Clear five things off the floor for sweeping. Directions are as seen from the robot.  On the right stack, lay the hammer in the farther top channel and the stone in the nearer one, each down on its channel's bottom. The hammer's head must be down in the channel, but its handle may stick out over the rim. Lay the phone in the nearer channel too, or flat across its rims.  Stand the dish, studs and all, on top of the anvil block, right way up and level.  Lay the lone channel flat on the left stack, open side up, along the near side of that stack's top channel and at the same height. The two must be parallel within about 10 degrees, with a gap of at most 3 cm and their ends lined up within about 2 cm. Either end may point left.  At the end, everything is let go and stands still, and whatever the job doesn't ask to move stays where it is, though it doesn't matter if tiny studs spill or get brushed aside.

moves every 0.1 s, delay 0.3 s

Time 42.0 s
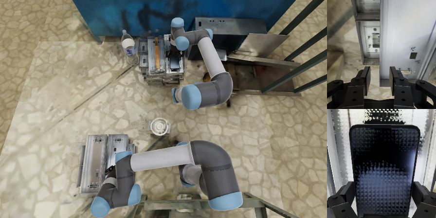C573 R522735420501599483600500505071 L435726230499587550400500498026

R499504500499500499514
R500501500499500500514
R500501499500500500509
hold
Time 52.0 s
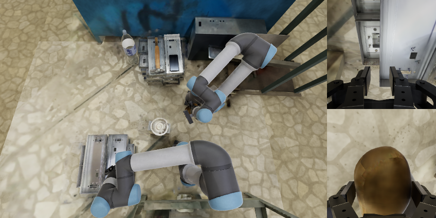C573 R548741326502591541463463585070 L435726230499587550400500498026

R465472557501532500490
R467470564501529501490
R468469568501528501490
R473470573500525500490
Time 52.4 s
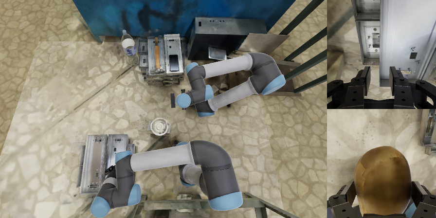C573 R536733342518591537498462593070 L435726230499587550400500498026

R475471575500523500490
R480474577500520500490
R483475579501518501490
R488481581501516500490
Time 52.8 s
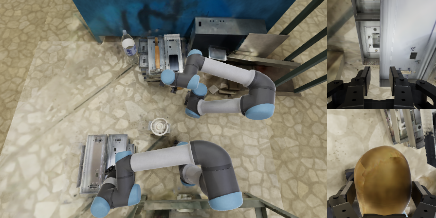C573 R525722366529591530529462588070 L435726230499587550400500498026

R490484582501515500490
R494489583500513500490
R496492584500511500490
R500496585500509500490
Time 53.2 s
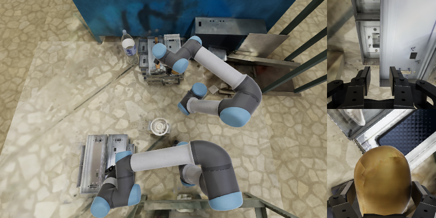C573 R519714398535591522550462578070 L435726230499587550400500498026

R501499585500507500490
R504503584501505500490
R504506584501503500490
R505512574
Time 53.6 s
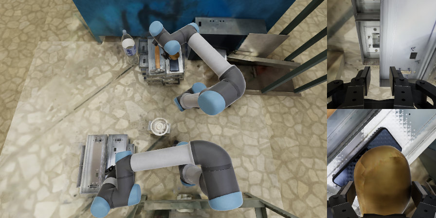C573 R518713424537591517558462572070 L435726230499587550400500498026

R505516564500502501490
R504520539
R502520523
R501512507
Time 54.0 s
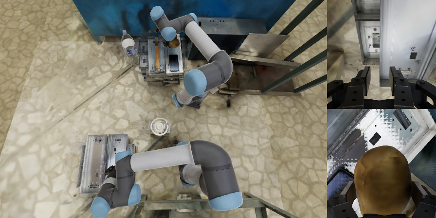C573 R519717454538591516561462570070 L435726230499587550400500498026

R501505504
hold
hold
hold
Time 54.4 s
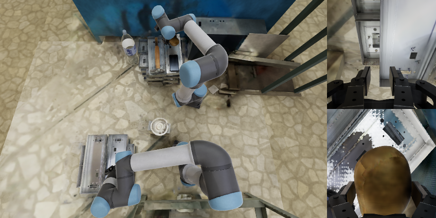C573 R520722460537591515562463569070 L435726230499587550400500498026

R501508501
R502518501
R502527501
R502530500
R501524500
R501518500
